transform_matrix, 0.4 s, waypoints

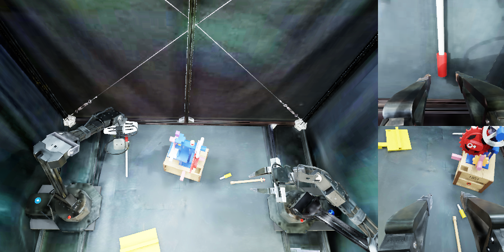R 48 -243 269, 3 86 -51, 99 4 11, 39. L 341 297 32, 2 1 -100, -11 99 1, 34. Camera -214 21 1231, 45 -3 -89, 0 -100 3
right matrix: -0.112 0.993 0.026 0.048 0.512 0.035 0.858 -0.243 0.852 0.109 -0.513 0.269; gripper: 0.039
left matrix: -0.993 -0.115 0.020 0.341 -0.115 0.993 0.011 0.297 -0.021 0.009 -1.000 0.032; gripper: 0.034

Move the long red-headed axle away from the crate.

right matrix: -0.112 0.993 0.027 0.048 0.512 0.034 0.858 -0.243 0.852 0.110 -0.512 0.269; gripper: 0.040
left matrix: -0.993 -0.119 0.021 0.340 -0.119 0.993 0.010 0.297 -0.022 0.007 -1.000 0.013
